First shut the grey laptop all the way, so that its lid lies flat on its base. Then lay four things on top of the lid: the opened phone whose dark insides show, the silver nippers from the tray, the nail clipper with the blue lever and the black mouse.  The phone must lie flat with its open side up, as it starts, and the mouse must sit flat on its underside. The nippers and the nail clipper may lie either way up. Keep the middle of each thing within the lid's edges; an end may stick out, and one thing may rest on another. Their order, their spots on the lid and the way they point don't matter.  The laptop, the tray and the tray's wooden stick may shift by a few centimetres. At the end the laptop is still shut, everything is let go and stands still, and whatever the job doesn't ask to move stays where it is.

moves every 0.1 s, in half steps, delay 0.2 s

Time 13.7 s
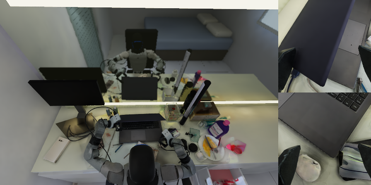C549 R545736336462577551578497563078e578715283 L470714354570563533542500409083e428697298

R527496485490510500500 L502528466490506504500
R531496486490510498500 L500528466488506505500
R529498487490510500500 L500526468488506503500
R531498488490512500500 L499528470488506505500
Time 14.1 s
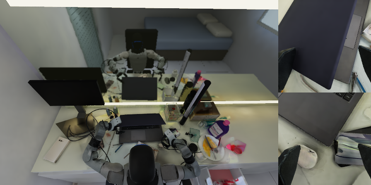C549 R550734334466580549581498559078e581710281 L470718350569567529539499408083e427697295

R534496490492512500500 L499534472488504505500
R533496488490512498500 L499536474490504504500
R532496490492512498500 L497536474488504505500
R532496492492512500500e513460479 L497534476490504504500
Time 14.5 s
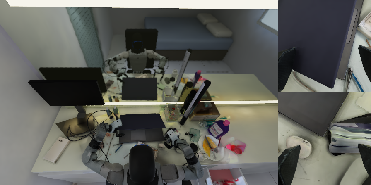C549 R555734332471583548584498555078e583706278 L470722346567570524536497407083e426698293

R536498492490512500500e513456475 L495536476490502506500
R534494496492512502500 L493540476490502506500
R530492499494512502500 L493538478490502506500
R532496496494512500495 L493538482490500506500
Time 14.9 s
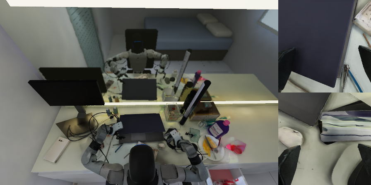C549 R561733331476586546587498549078e585700275 L471727342566572519533495406083e426699292

R536496496494512498495e505460486 L491540484490500508500
R542498498494514498500e505456484 L491542486490500508500
R536494500494514500500 L491542488490500508500
R530492505496512504500 L491544488490500508500
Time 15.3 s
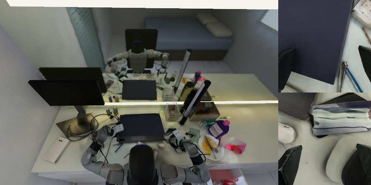C549 R567733329480588543590498544074e586696273 L471732340564575516530494405083e425700291

R534494500494512502500 L491544488492500508500
R540498500494514498500 L491544488492498506500
R544498502494514496500e500466498 L491542488492498506500
R542498502494514498500e500464498 L492536492492498504500
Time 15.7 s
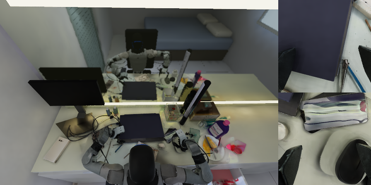C549 R572732329482589541592500539074e586691272 L471738338561578512529493404083e426701291

R538498502494514500500 L492532494494498504500
R532496506496514502500 L494530494494496502500
R534500502494514500500 L492526496496496502500
R530504499492514500500 L492520496494496500500
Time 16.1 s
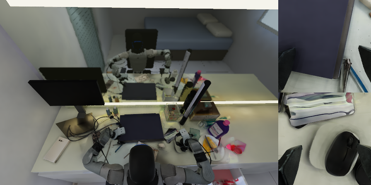C549 R578732330487591539594499533074e586686272 L471742338560580511528492404083e426703291

R526502501494514498500 L490520494494494500500
R522502501494514498500 L490506492492494500500
R518504497492514500500 L490494490492494502500
R516504495490514500500 L490484490492494502500
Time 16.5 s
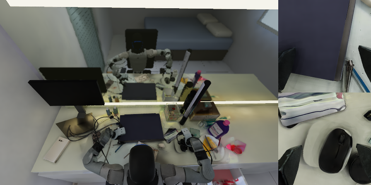C549 R582732330491593537596499528074e586684274 L471742338560579512527494404083e426703291

R516504497490514500500e495474512 L492478494494496500500
R516504497492514500495e495472512 L492474494498496500460
R516506497492514502495 L488474493498496500460
R514508499494516502500 L481480485498498506460
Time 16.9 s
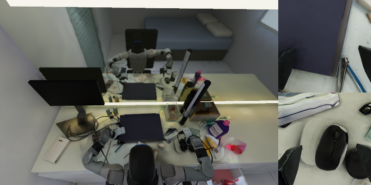C549 R584733330494594532598498522073e586682276 L470740337559580510528491404076e426701291

R514506501492516502500 L475484481498502510468
R514508499492516502500 L473488479499504514481
R516508497492516502500 L477490481499502514493
R514512495494516502500 L477496483499502514500
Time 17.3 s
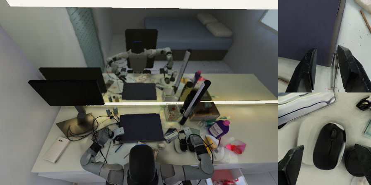C549 R586734330496596529599499517069e584677278 L468736334556583509527492404023e425698290

R512510497494516502500 L475502483499502516500
R510512498494514502500 L477504485499500514500
R510506500496510500500e510530506 L479506487499500512500
R518508491492508496500 L479508487499500512500
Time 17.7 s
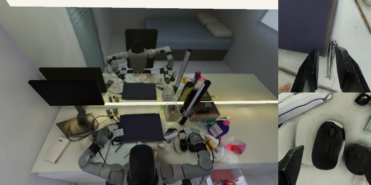C549 R586735330496596527599501511069e583674280 L465735331549587507524494403019e424695288

R527508477490508492500 L482508491498500510500
R516498495498506496500 L484508491498500508500
R512498499 L484508493498498506500
R508494502 L484508493498498508500
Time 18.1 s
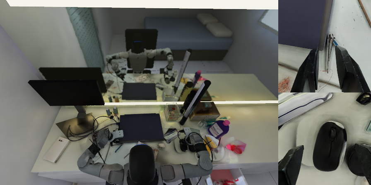C549 R586736330497597524600501509069e584678281 L463735329544589506522496403019e423693287

R510500498 L484508493500498508500
R504498500 L482508493500498508500
R498496506 L482508493500498508500
L488504499
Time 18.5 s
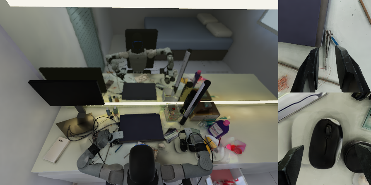C549 R588736329499597524600499508069e584677281 L462736327541591505520496402019e423692286

L488506499500498506500
L486508497500498506500
L486508497498498506500
L486508495498498506500
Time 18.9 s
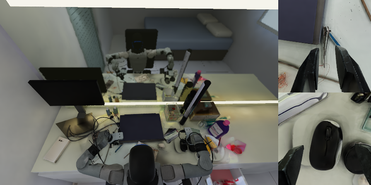C549 R588736330499597525600500508069e584677281 L461737327539592505519497402019e423691285

L486508497498498506500
L486508497
L486510497500496504500
L486512495500496506500
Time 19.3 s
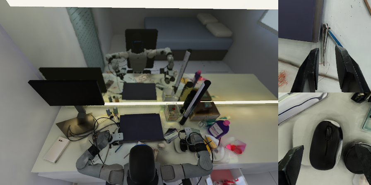C549 R588736330499597524600500507069e584677281 L460737326537593505518498402019e423691284

L488508497
L490506498
L488510499
L488510499
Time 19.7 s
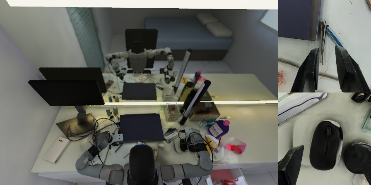C549 R588736330498597524600500507069e584677281 L459739325535593505517498402019e423691284

L490506500
L490504500
L490502500
L490502500
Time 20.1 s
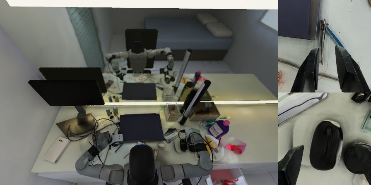C549 R588736330498597524600500507069e584677281 L459740325535594505517498402019e422691283

L490502500
L492502500
L496502500
L496500502
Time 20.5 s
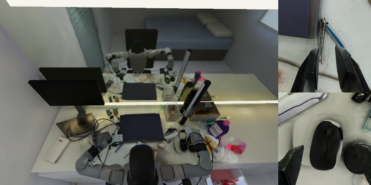C549 R588736330498597524600500507069e584677281 L458740325535594504518498402019e422691283

hold
hold
hold
hold
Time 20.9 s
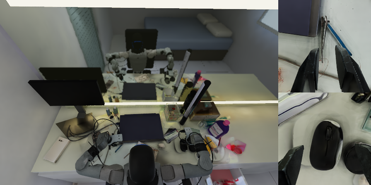C549 R588736330498597524600500507069e584678281 L458740325534594505519498402019e422690283

R500514500
R498530502
R500536502
R502534500
R508526500
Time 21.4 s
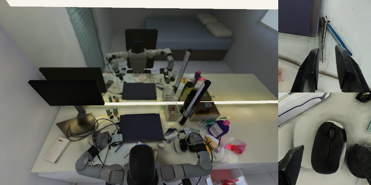C549 R587739330497597525600502507069e585680281 L458740325534594505519498402019e422690283

R506522500
R506518498
R506512500
R506508500500498498460
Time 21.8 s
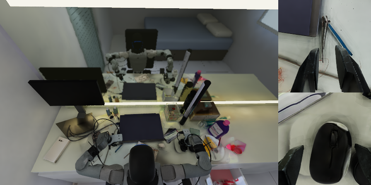C549 R586744330497597525600502507069e585683282 L458740325534594505519499402019e422690283

R504506498500498498460
R504502500500498498460
R504502500500500498460
R504502498500500498460
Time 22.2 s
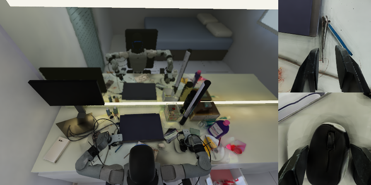C549 R587745330497597525600501507056e585684282 L458740325534594505519499402019e422690283

R504486498
R502468498
R498446498
R492432502
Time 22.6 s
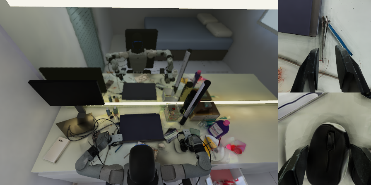C549 R588743330499597524600499507056e585682281 L458740325534594505519499402019e422690283

R492454500
R490478502
R494492502
R498496502
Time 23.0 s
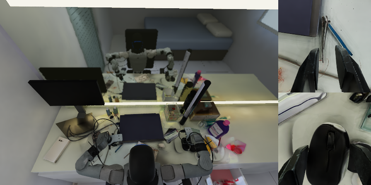C549 R588735330499597524600499507056e584677281 L458740325534594505519499402019e422690283

hold
R498494504
R500496504
R500496502
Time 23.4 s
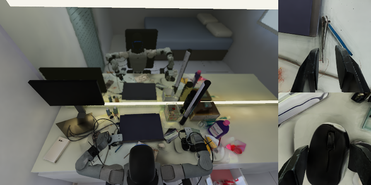C549 R588735330498597524600500507056e584677281 L458740325534594505519499402019e422690283

hold
hold
hold
hold
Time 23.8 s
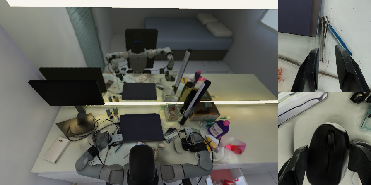C549 R588735330498597525600500507056e584677281 L458740325534594505519499402019e422690283

hold
R480498509500490500490
R461498516500482500490
R453502516496474496490
R454510506492474492490
R452510508492472492490
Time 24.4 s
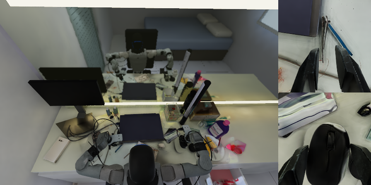C549 R582733334494596528599502514056e584679283 L458740325534594505519499402019e422690283

R452508510494472492490
R453508512494472494490e490506535
R451508512494472494490e488500535
R451508514496472494490
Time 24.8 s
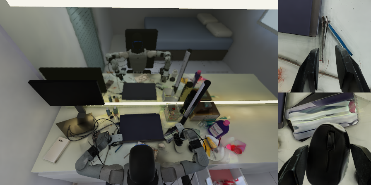C549 R572732337490596526595501530056e584684289 L458740325534594505519499402019e422690283

R445514513494472496490
R447512517496472496490
R449506518498472494490
R449506520500470494490e478492537
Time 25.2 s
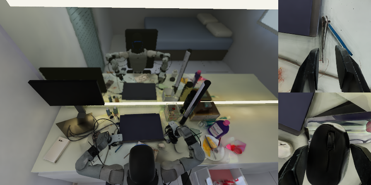C549 R561733341486596522588502548056e581684297 L458740325534594505519499402019e422690283

R449506520500470494490e476488537
R447508523500470496490
R445516521498470496490
R447510525500472496490
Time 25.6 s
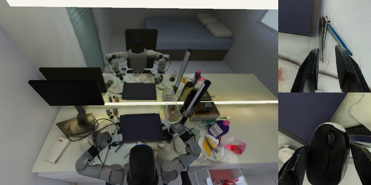C549 R552732345483597520579501561056e577684303 L458740325534594505519499402019e422690283

R449508526502472494490
R447508529502472496490
R447512529502472496490e462486534
R451514528504476496490e461488532
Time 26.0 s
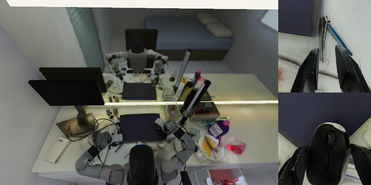C549 R542734348480597516568502574056e572684310 L458740325534594505519499402019e422690283

R453518524502478496490
R463522514500484498490
R475516519504492496490
R487512515504496496490
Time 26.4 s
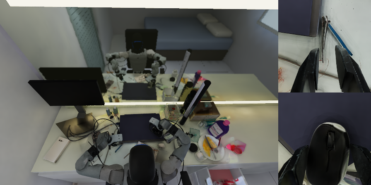C549 R533737352478597512557503582056e566684315 L458740325534594505519499402019e422690283

R490514510
R496508508504498496514
R496504506504498496512
R498504502502498496510
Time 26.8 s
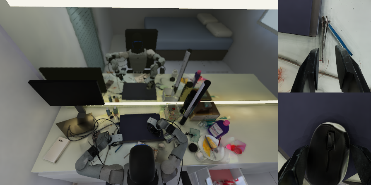C549 R530739354478597512556502583057e563685317 L458740325534594505519499402019e422690283

hold
R496500502
R496500502
R500482500
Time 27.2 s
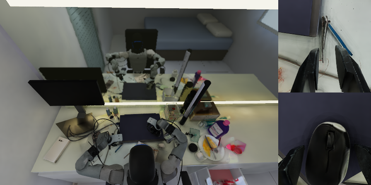C549 R531740354479597512556502583067e563685317 L458740325534594505519499402019e422690283

R506466500
R522440491502498500515
R535426484500498500515
R545422476500496500508
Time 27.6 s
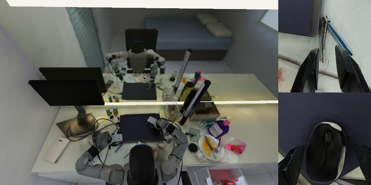C549 R532736354479597514556500583071e564683316 L458740325534594505519499402019e422690283

R549426474
R555430471
R553430473
R543438478
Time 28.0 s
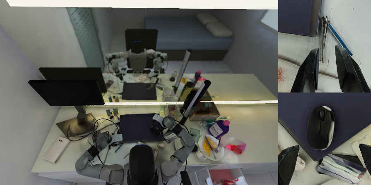C549 R540721351478596515557500582082e569674310 L458740325534594505519499402019e422690283

R535444482
R520470491
R512490497
R506502500
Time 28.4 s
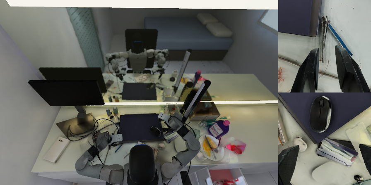C549 R547709348478596514554500584082e571667304 L458740325534594505519499402019e422690283

hold
hold
hold
hold
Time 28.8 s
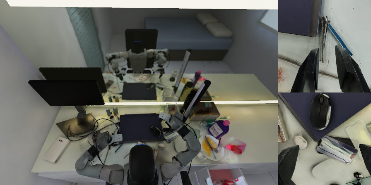C549 R548709347478597513555501584082e572667303 L458740325534594505519499402019e422690283

hold
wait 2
L500510502500502502500
L498520504500504502500
L496528506
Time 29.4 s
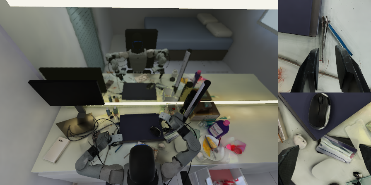C549 R548709347479597513555500584082e572667303 L458740325534594505519498402019e422691283

L494528506500504500500
L496528504
L498526504
L498520502
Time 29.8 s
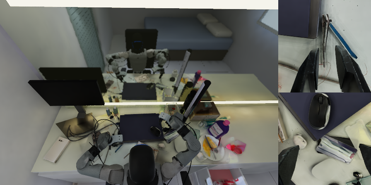C549 R548709347479597513555500584082e572667303 L458744326534594504517498401019e423693284

L498516500
L498510498500500502481
L500504500500500502481
L500502500500500500493
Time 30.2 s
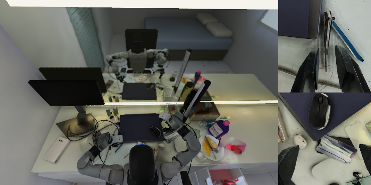C549 R548709347479597513555500584082e572667303 L458748326534594504517498401013e423695284

hold
hold
hold
L500484498
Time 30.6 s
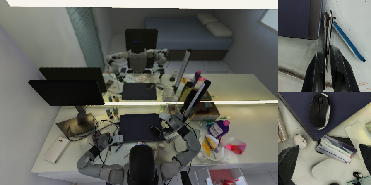C549 R548709347479597513555500584082e572667303 L458748326534594504517498401005e423695284

L500466498
L500444500
L504432500
L504452498
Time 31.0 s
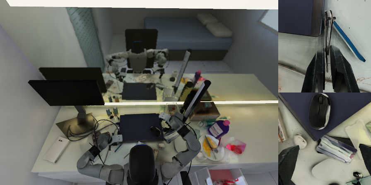C549 R548709347479597513555500584082e572667303 L457745326533594504518498402005e423694284

L502478498
L502494498
L500494500
L500494500
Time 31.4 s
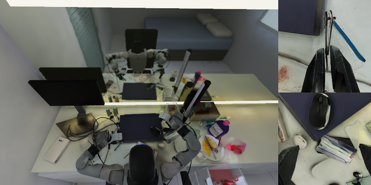C549 R548709347479597513555500584082e572667303 L457738326534594504517498402005e423691284

L500494500
L502498500
hold
hold
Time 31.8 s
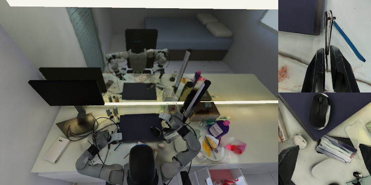C549 R548709347479597513555500584082e572667303 L457738326534594504517498402005e423691284

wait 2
L508498510500496500496
L517498519500492500496
L521500523500488502496
L515504519498488504496
L515504519498488504496
